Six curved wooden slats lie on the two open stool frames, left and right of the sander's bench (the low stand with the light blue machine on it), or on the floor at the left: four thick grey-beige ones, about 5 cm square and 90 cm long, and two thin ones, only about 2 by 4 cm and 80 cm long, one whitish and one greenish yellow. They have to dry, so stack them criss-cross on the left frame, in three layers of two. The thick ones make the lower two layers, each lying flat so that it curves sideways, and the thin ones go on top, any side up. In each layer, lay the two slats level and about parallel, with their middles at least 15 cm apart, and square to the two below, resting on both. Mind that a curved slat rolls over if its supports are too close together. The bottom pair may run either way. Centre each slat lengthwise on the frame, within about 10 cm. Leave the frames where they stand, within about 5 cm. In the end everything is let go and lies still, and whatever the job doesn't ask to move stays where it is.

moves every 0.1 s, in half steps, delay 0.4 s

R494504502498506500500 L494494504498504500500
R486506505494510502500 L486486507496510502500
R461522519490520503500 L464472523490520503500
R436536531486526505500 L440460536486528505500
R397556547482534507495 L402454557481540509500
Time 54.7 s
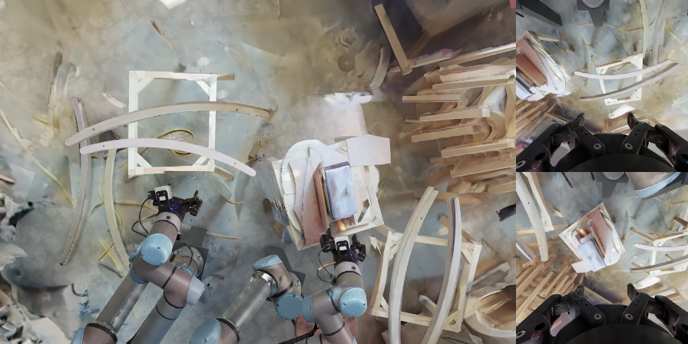C595 R589842174511588546404498527087 L455843213514588545404501528088

R368572562478540508495 L371452575477550512500
R343588573479544510492 L348470589473558514500
R325596581479546510490 L333486598473562516500
R316602585479546510500 L340508592475560516500
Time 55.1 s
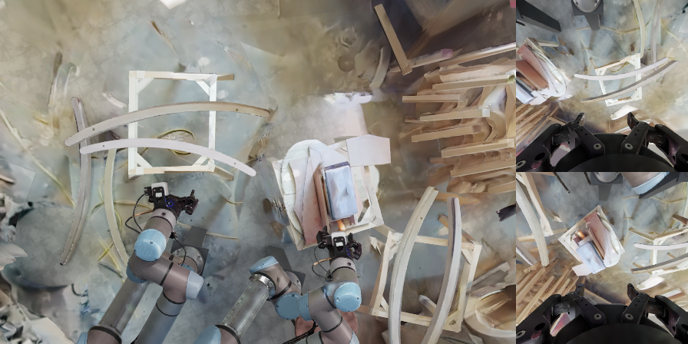C595 R585844176513590542406497534087 L451840216515590541406501534088

R310606586479546510500 L352526585477554516500
R308608586481546511500 L382532565483544513500
R308608586481544511500 L411532548487534511500
R308610586483544513500 L442524532492522507500
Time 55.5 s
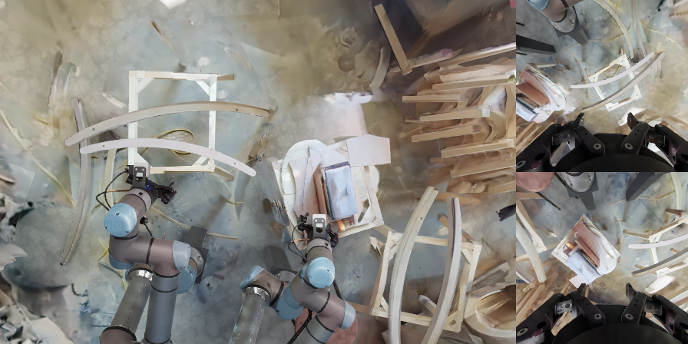C595 R568854184515594531413497550081 L434836226517595527416499555088

R308610586483544515500 L465514519496512504500
R308612586483544515500 L483508509498506502500
R306612586485544517500 L490504505
R306614586485544517500 L496502502
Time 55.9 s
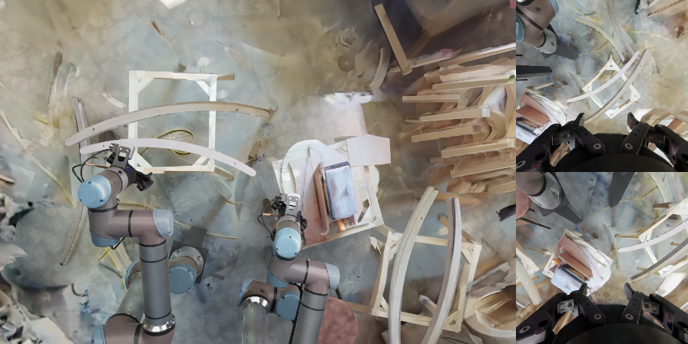C595 R545867195515597520425498566078 L419839234516597516429500570088

R306614586485544519500
R306614586487546519500
R306616584487546521500
R306616584489546521500
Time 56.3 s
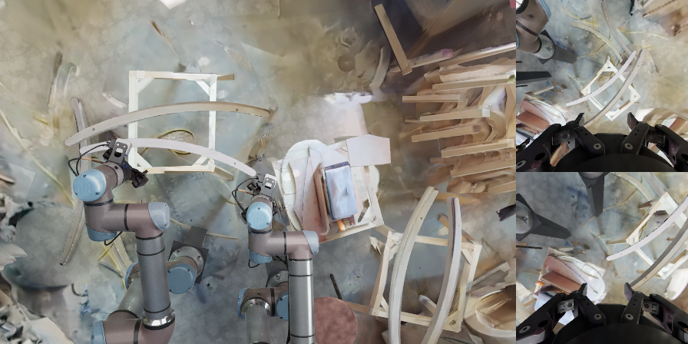C595 R522881206511599510438499579078 L416841236515598514431500573088

R308616584490546523500
R308616584492546523500
R308618584492544523500
R308618584494544523500
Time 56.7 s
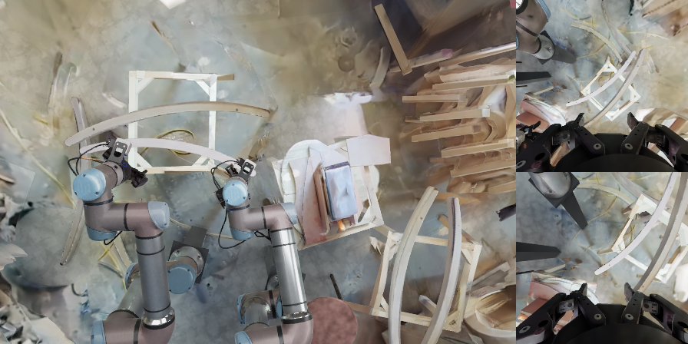C595 R499894216504600503454499589078 L416841236515598514432500573088

R308618584494544525500
R307620582494546525500
R307620582496546524500
R311622580498544524500
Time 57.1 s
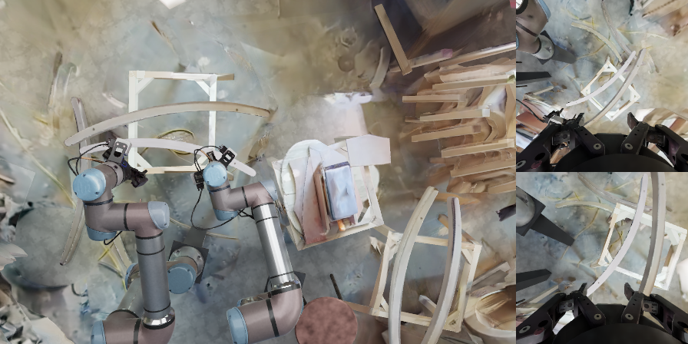C595 R476908226495600499472499596078 L416841236515598514432500573088

R313622578498544524500
R332614568500538522500
R352604561499534518500
R387586544501526514500
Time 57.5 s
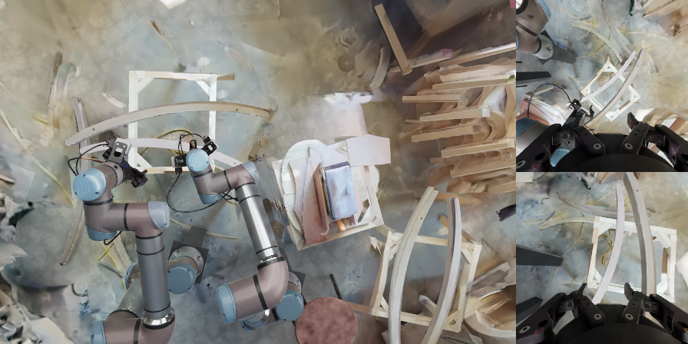C595 R453923237485599499491500600078 L416841236515598514431500573088

R416570532501520510500
R447548520500512506500
R469530512500508504500
R482516507
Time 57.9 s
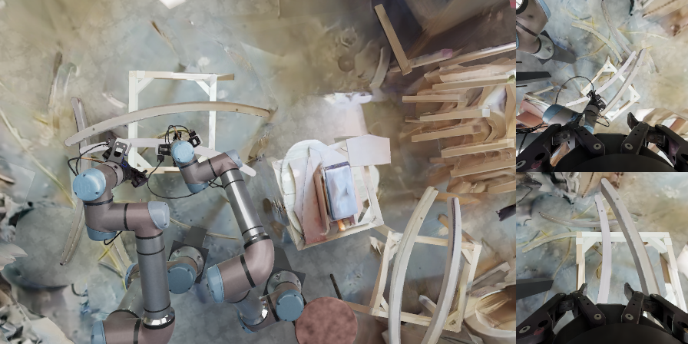C595 R433936245476597502508500600078 L416841236515598514431500573088

R490508503
R494504502
hold
hold
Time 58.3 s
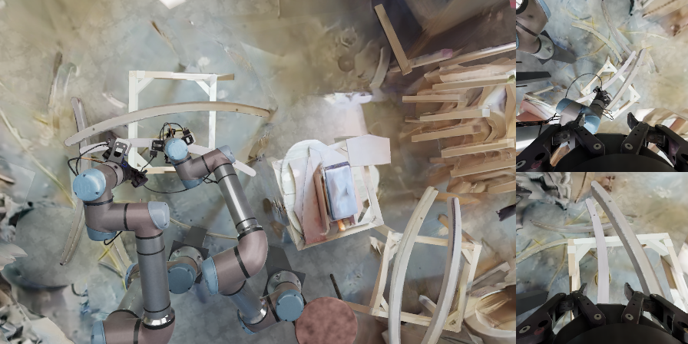C595 R425943248473596504514500599078 L416841236515598514431500573088

hold
hold
hold
hold
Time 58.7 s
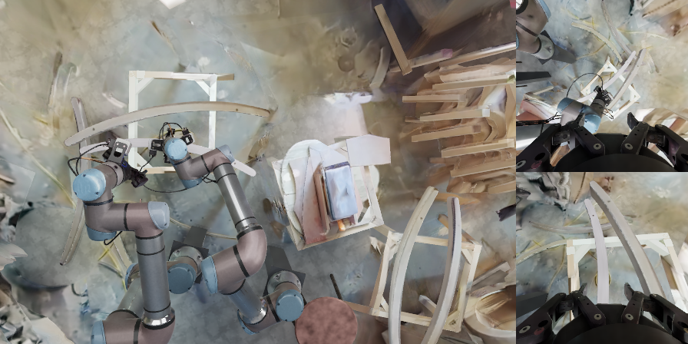C595 R424944248473596504515500599078 L416841236515598514431500573088

R502508498500498496500
R502518498499498490500
R504546498496498478500
R504570498496498468500
R504604498493500458500
R506630498493500452500
R506636498493500460500
R506634498496500470500
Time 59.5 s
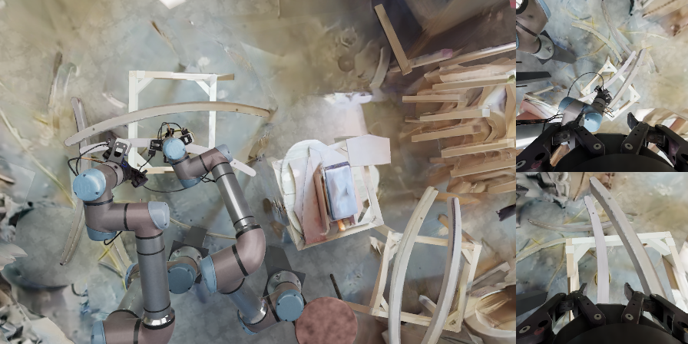C595 R424946248476597504514500599078 L416841236515598514431500573088

R504614498497500480500
R502594500499500490500
R502574500
R502560500
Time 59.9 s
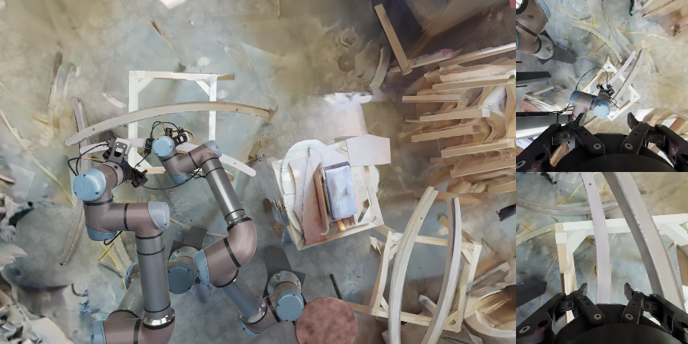C595 R424960248493600501514500599078 L416841236515598514431500573088

R502540500
R502526500
R502514500500500498460
R502506500500500498460
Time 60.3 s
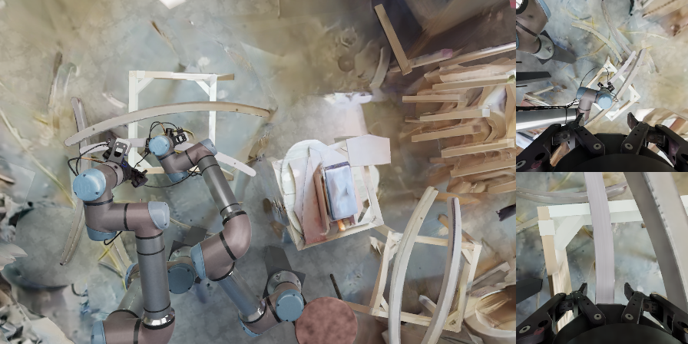C595 R425972248499600500514500599078 L416841236515598514431500573088

R502502500500500498460
hold
R500498500500500500460
R500498500500500500460
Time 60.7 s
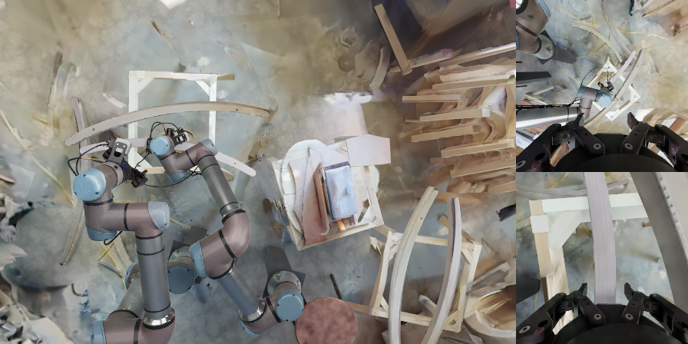C595 R425976248499600500514500599078 L416841236515598514431500573088

R500484500500500500460
R502470500500500500460
R502432500500500500460
R500394502
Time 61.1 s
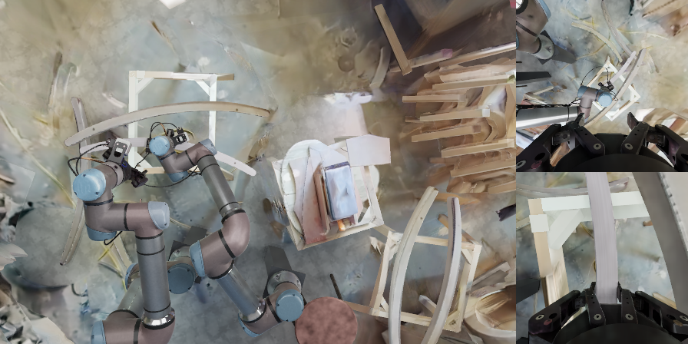C595 R425976248500600500514500599044 L416841236515598514431500573088

R544370505500492502490
R591356506500482502490
R645360506500472502490
R681368505500464500490
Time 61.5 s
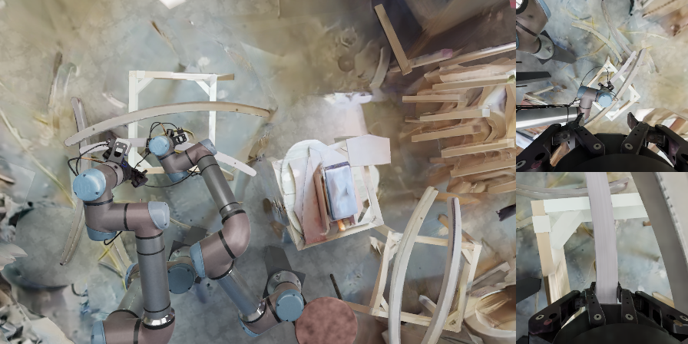C595 R425973248500600500514500599044 L416841236515598514431500573088

R707378503500460500490
R719386500500456500490
R725392500500454502490
R728398498500454502490
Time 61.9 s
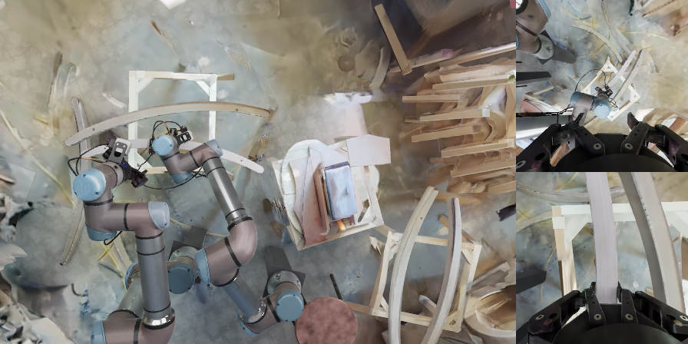C595 R434958249500600500508500600044 L416841236515598514431500573088

R710408495502458502490
R692418492502460502490
R650436493502468500490
R616450494502476500490
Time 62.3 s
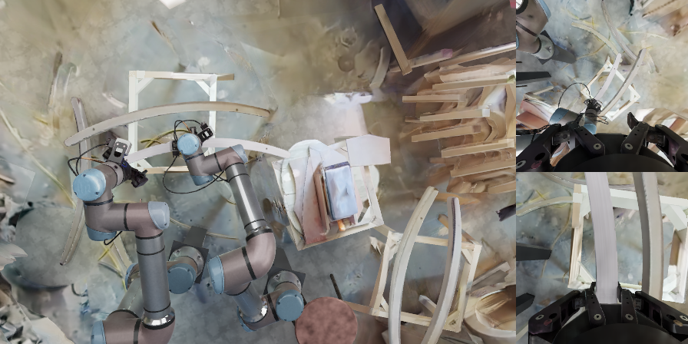C595 R460944249500600499490501600044 L416841236515598514431500573088

R576466497500484500490
R546478497500490500490
R524486498
R512492499
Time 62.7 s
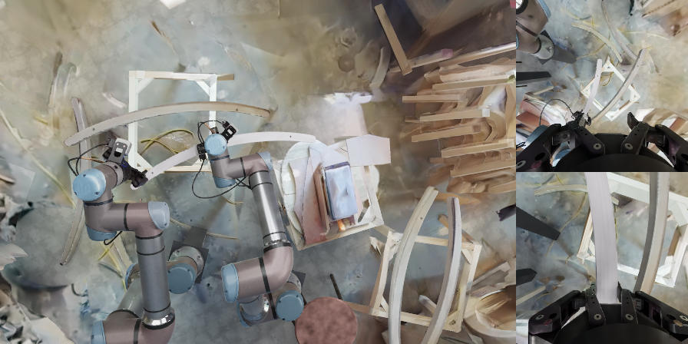C595 R483934249500600500474500597044 L416841236515598514431500573088

R506494500
R504496500
R502496500
hold
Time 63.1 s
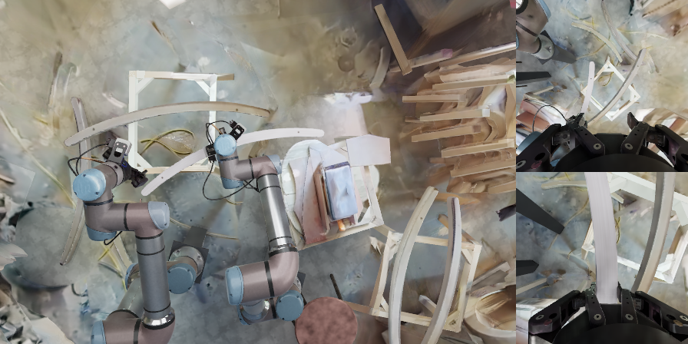C595 R490932248500600499469501595044 L416841236515598514431500573088

hold
hold
hold
hold
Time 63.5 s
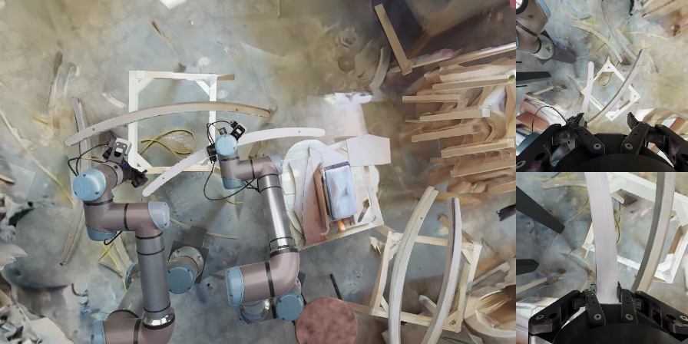C595 R491931248500600500468500595044 L416841236515598514431500573088

R508492499500498500490 L500510506498504502500
R516484499500494500490 L501518512494508504500
R550472498500486500490 L502550530493514509500
R580464496500478500490 L505578546489520513500
R626454491500468500490 L507618568487526517495
R663448486500462500490 L510654587485530519495
R693444480500456500490 L511680601483534521492
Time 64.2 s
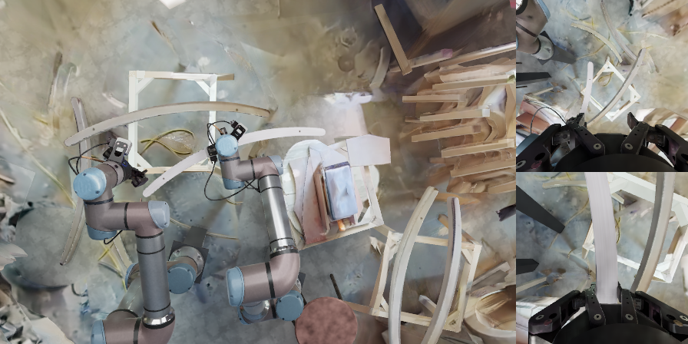C595 R491930248500600500467500595044 L416842237514598513432500574088

R711442475500454500490 L512698609484536523490
R720442466500452500490 L512706613484538525500
R726442462500452500490 L514712615484538527500
R727444454498452500490 L514714615486538527500
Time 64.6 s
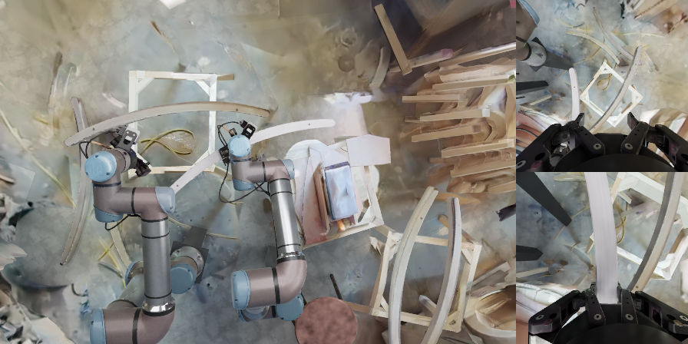C595 R505925248500600500457500590044 L417854244509599507440500580086

R727444448498452500490 L514714615488538527500
R726446440498452500490 L514716615488538529500
R724448432500452500490 L512716615490538529500
R723450424500452500490 L512716611490538529500
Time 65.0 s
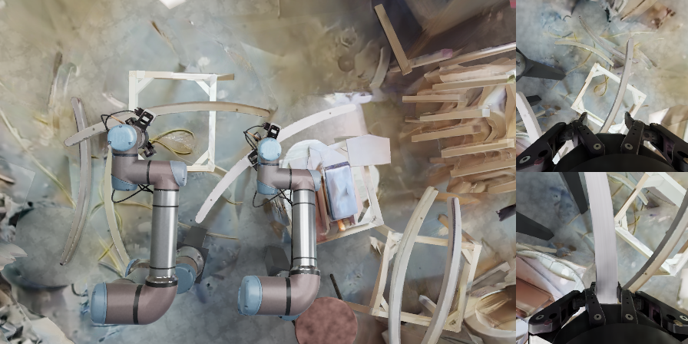C595 R531918244500600500440500580044 L418878258500600500453500588078

R721452416500452500490 L512714609492536529500
R718456404500452500490 L511696595494532525500
R713458397500454500490 L510680582495528520500
R708462385500454500490 L508642560497520516500
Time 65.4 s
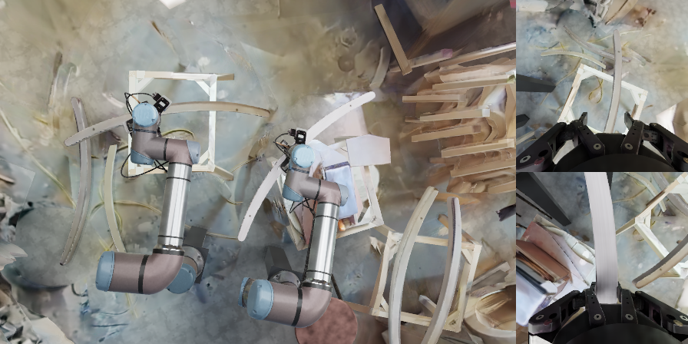C595 R558911238500600500425500566044 L420904272488599496467500595078

R704466375500456500490 L505612540499514510500
R697472364498458500490 L504572524498508506500
R692478352498458500490 L501544514
R683486341498462500490 L501524508
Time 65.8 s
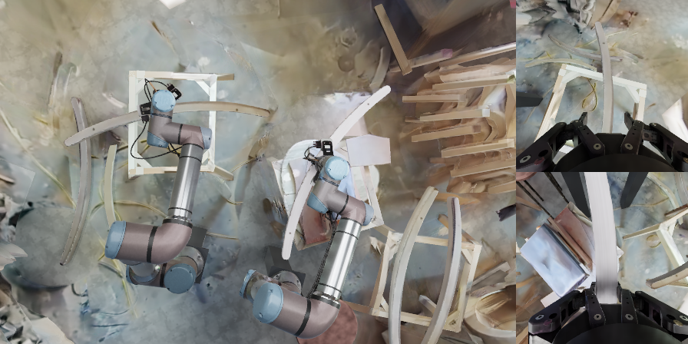C595 R585905227499600500413499550044 L421928283477597495481500598078

R676494331500462500490 L500510506
R666504320500466500490 L500504504
R657512312500468500490
R646522305500472498490
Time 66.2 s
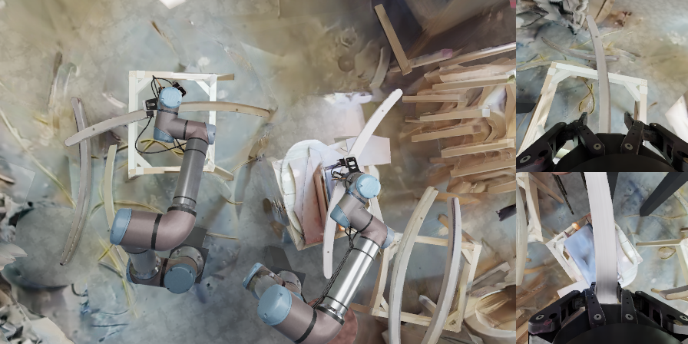C595 R609902212499600500406499534044 L421939287473596495485500599078

R636530300500474498490
R624540293500478498490
R615548289500480500490
R603558286500484500490
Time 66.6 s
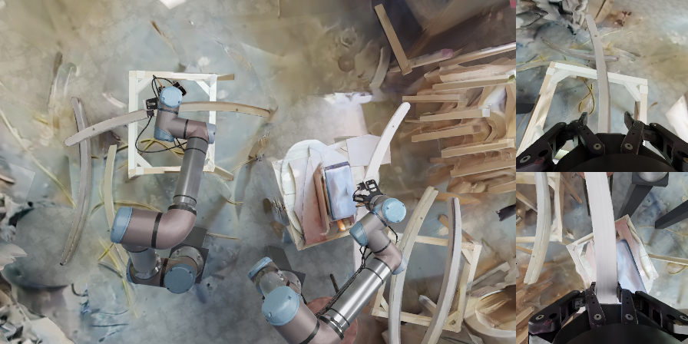C595 R630902191499600500402499519044 L421940287473596495485501599078

R595566285498486500490
R585576283498490500490
R579582282498492500490
R571592282
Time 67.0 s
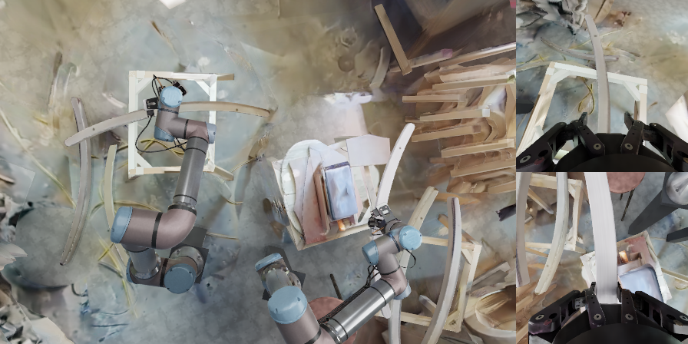C595 R646906166500600500400500510044 L421940288473596496485500599078

R565600283
R557608285500500500490
R551614286
R545620288500504500490
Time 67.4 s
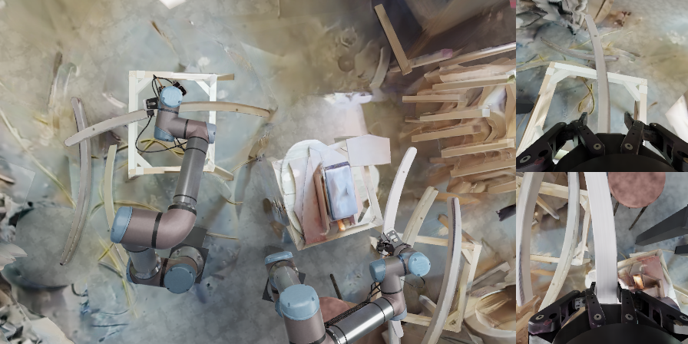C595 R657914141500600500400500505044 L421940288473596496485500599078

R541626291500506500490
R538632297500508500490
R534636303500510500490
R528630326500510502490
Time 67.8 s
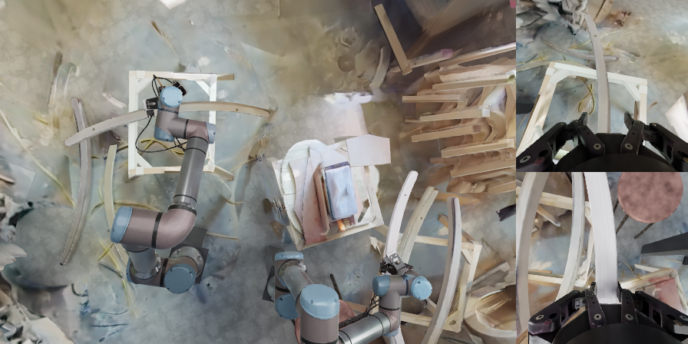C595 R664927115500600500400500504044 L421940288473596496485500599078

R521624348500510502490
R514604385500508502490
R510584415
R506558447
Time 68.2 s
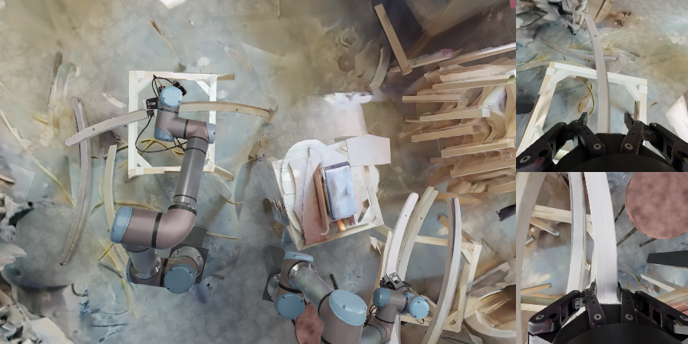C595 R670942090500600499400500508044 L421940288473596496485500599078

R504536470
R503520484
R501510492
R502506494
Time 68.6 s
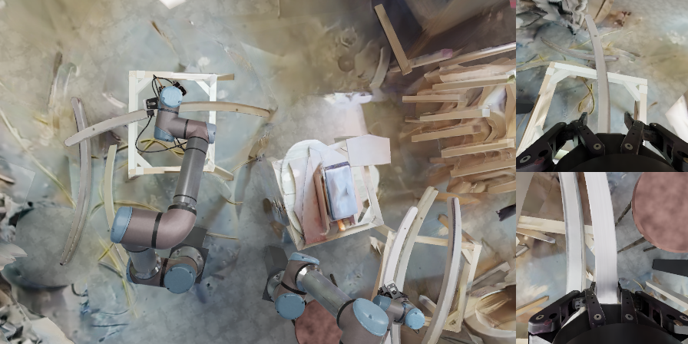C595 R672955075500600500401500511044 L421940288473596496485500599078

R502502496
hold
hold
hold
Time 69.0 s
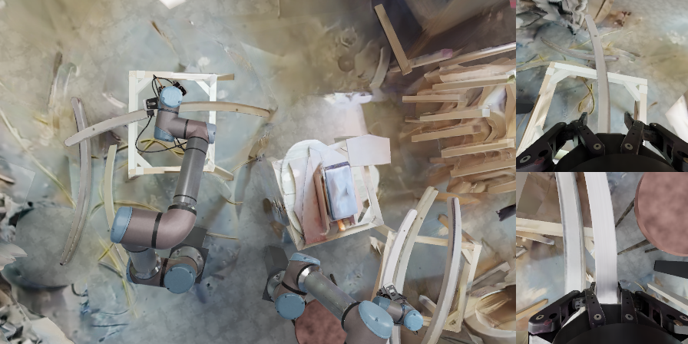C595 R672958072500600500401500512044 L421940288473596496485500599078

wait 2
R498510504 L502510500502500496500
R500520504 L502520500501500490500
R500548504 L504546500504500478500
R500572504 L502568500506498466500
R498582504 L504606500507498457500
R498586502 L504634502507498451500
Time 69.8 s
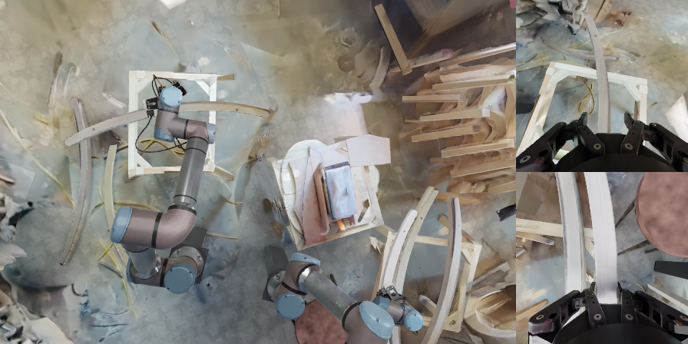C595 R672959072499600500401499512044 L422940288473596496485500599078

R498574502 L504642502505498462500
R496564502 L502640500504500472500
R496544502 L500620500503500484500
R498528502 L500600498501500492500
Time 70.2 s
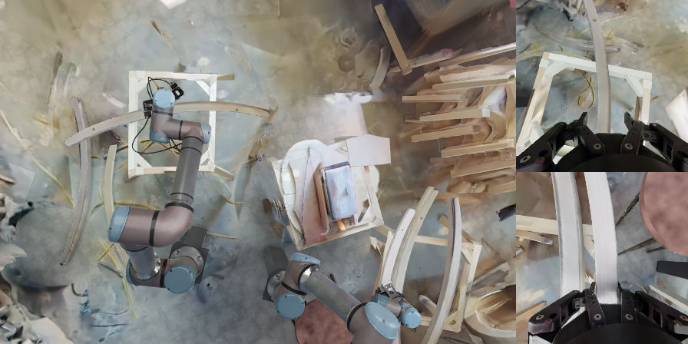C595 R672966072499600500401500512044 L422947288486599498485500599078

R498518502500502500514 L498580498
R498512502500502500507 L498566498
R498508502500502500507 L498546498
R498504502500500500507 L498530498
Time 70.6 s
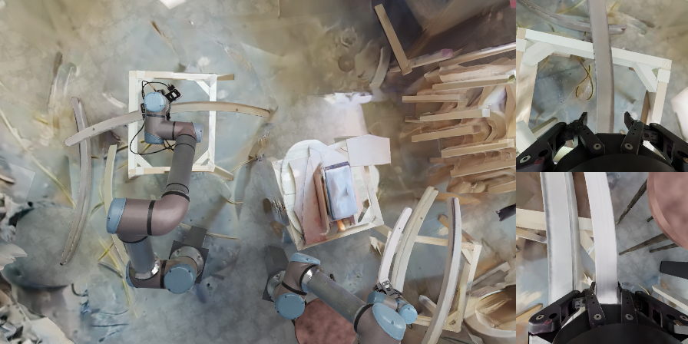C595 R672973072499600500401500512044 L423963288499600500484500599078

R498502502500500500512 L500518498500500500460
R498500502500500500506 L500508498500500500460
R498486502500500500507 L500504498500500500460
R498472502500500500507
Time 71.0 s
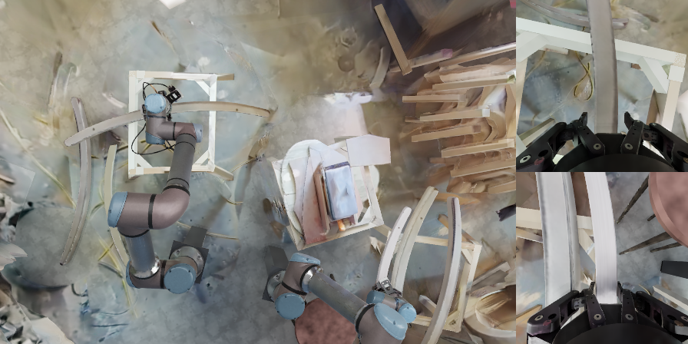C595 R672975072500600499401500512049 L423971288500600500484500599078

R500432500 L500500500500500500460
R502398500 L500498500500500500460
R546374497496502500521 L500488500500500500460
R592362491492502501521 L500476500500500500460
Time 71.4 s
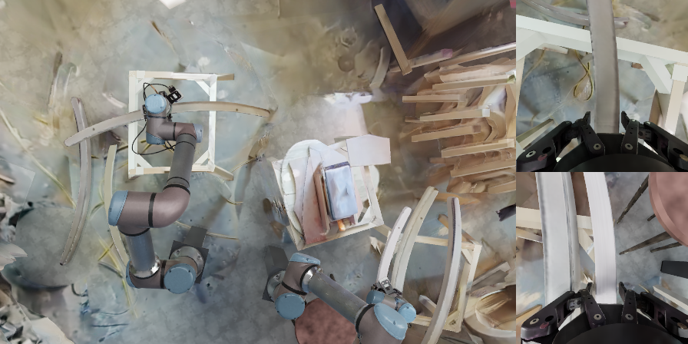C595 R672974072500600499401500512058 L423973288500600500484500599059

R645372486486504501521 L500446500500500500460
R685386483482504501521 L500418500
R711406481480506501508 L490384503500492500490
R727426480478506504500 L480366501500484500490
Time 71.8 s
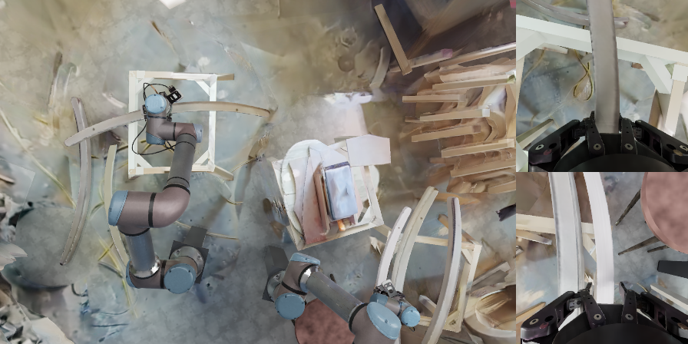C595 R674964072499600499401500512058 L423973288500600500484500599045

R735440481478506504500 L468378500500474500490
R741450481478508504500 L460396501502466500490
R741458481478508504500 L462424501502466500490
R741464481478508504500 L466446500502470500490
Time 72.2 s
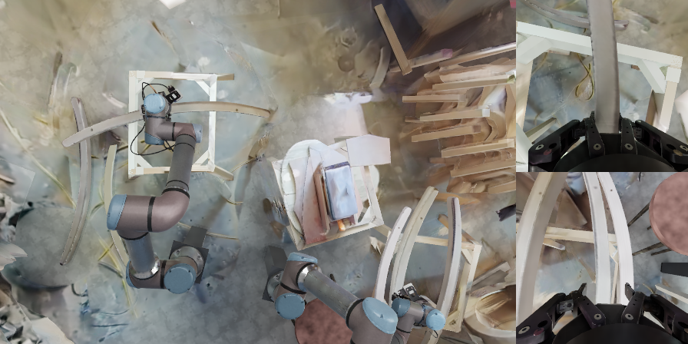C595 R694951070499600492401500514079 L422966287500600499483501599045

R719472482478506504500 L476464502502480500490
R697478484480506503500 L484474503502488500490
R653484487484504503500 L492482505502492500490
R618488490488504503500 L496484504
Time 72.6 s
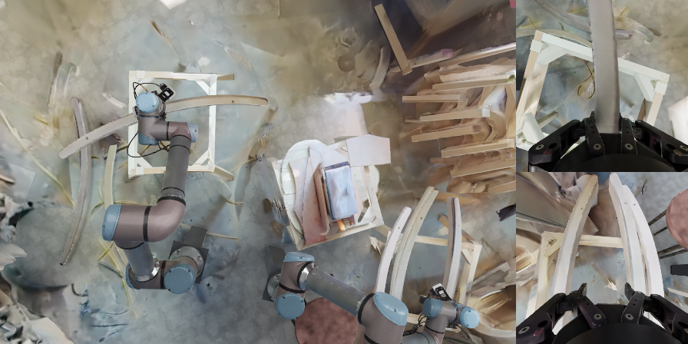C595 R723944067497599483401500517079 L418954286500600499472501596045

R576492495492502503500 L498486504
R544496497 L500488504
R524498498 L500490504
R510500499 L500494502
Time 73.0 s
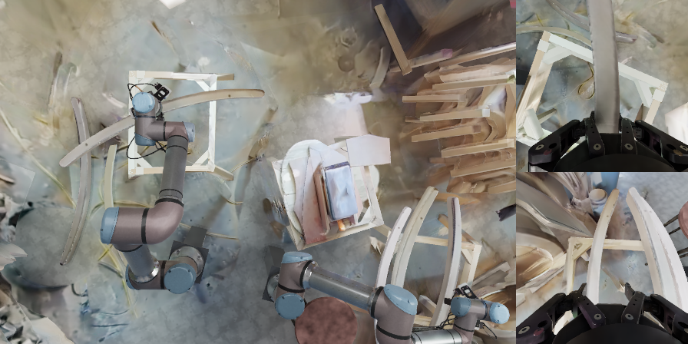C595 R748941065495597475402500520079 L416952286500600499465501594045

R504500500
hold
hold
L500504500
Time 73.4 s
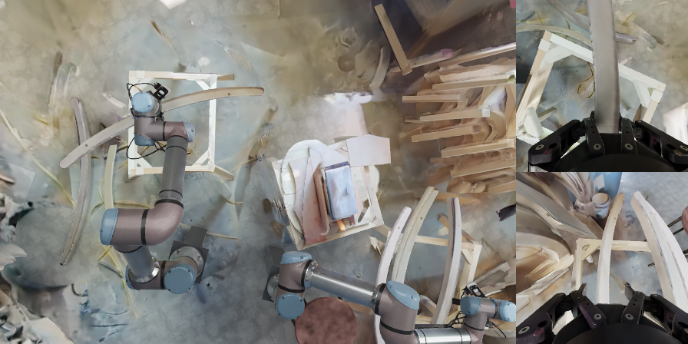C595 R755941064494596473402500520079 L416950287500600500464500593045

L500504500
hold
hold
hold
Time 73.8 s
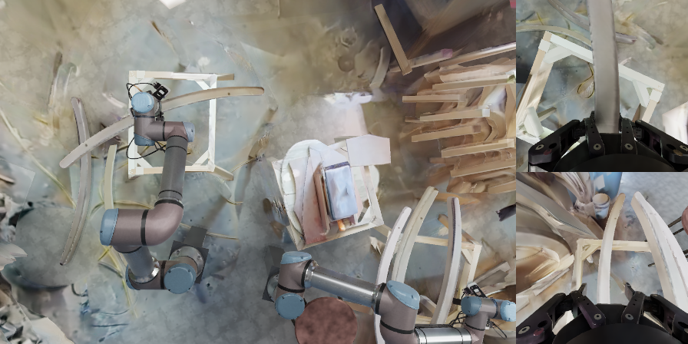C595 R755941064494596473402500520079 L416950287500600500464500593045

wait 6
R502508504506500498500 L498496500500496500490
R505516508512498497500 L498494498500492500490
R507540518524498494500 L486488497500478500490
R508562524534496494500 L474482496500468500490
R510600531543496491500 L451476493500450500490
R511632535549496490500 L433470491500438500490
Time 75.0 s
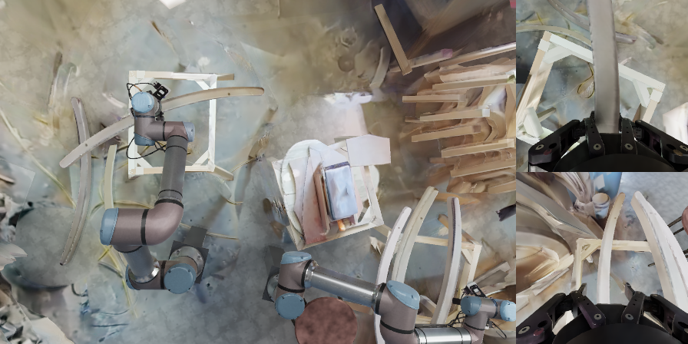C595 R755941064494596473402500520079 L416950287500600500464500593045

R506642528540496493500 L415474488500428500490
R503640520528498496500 L405480487500420500490
R501620512516498499500 L397490487500416500490
R500602506508498499500 L395498485500414500490
